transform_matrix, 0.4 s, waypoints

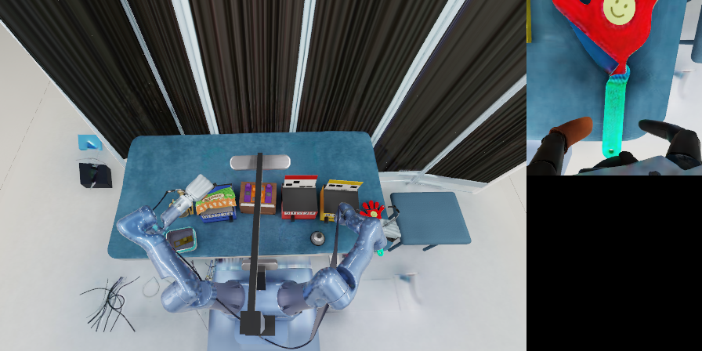R 287 -561 62, 0 1 -100, 5 -100 -1, 45, tips 2 97 118, -9 135 137, -13 79 74, -29 84 66, -47 88 59. L 448 237 209, 18 -18 -97, 68 -69 25, 27, tips -2 101 113, 15 128 134, 23 76 91, 36 81 75, 55 88 71. Camera -86 -26 1383, 46 1 -89, -1 -100 -2
right matrix: 0.999 0.050 0.004 0.287 0.050 -0.999 0.006 -0.561 0.004 -0.006 -1.000 0.062; gripper: 0.045; thumb: 0.002 0.097 0.118; index: -0.009 0.135 0.137; middle: -0.013 0.079 0.074; ring: -0.029 0.084 0.066; little: -0.047 0.088 0.059
left matrix: 0.709 0.683 0.176 0.448 0.705 -0.685 -0.181 0.237 -0.003 0.252 -0.968 0.209; gripper: 0.027; thumb: -0.002 0.101 0.113; index: 0.015 0.128 0.134; middle: 0.023 0.076 0.091; ring: 0.036 0.081 0.075; little: 0.055 0.088 0.071

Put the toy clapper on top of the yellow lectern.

right matrix: 0.999 0.048 0.005 0.287 0.048 -0.999 0.001 -0.564 0.005 -0.001 -1.000 0.017; gripper: 0.052; index: -0.009 0.134 0.137
left matrix: 0.709 0.683 0.176 0.448 0.705 -0.685 -0.181 0.237 -0.003 0.252 -0.968 0.210; gripper: 0.030
